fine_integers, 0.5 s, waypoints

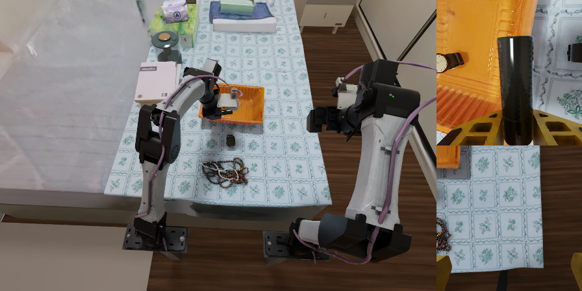R 266 -278 310, 45 0 -89, -1 -100 -1, 94. L 456 52 114, 23 -25 -94, -97 -12 -21, 20. Camera -138 14 843, 52 3 -85, 5 -100 0
26590,-27778,30963,-30512,173,-7309,9440,45571,5201,11417,22656,-20631,5381,1965

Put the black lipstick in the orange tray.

26596,-27778,30976,-30511,170,-7318,9440,51568,1558,10667,22039,-22341,6852,1253
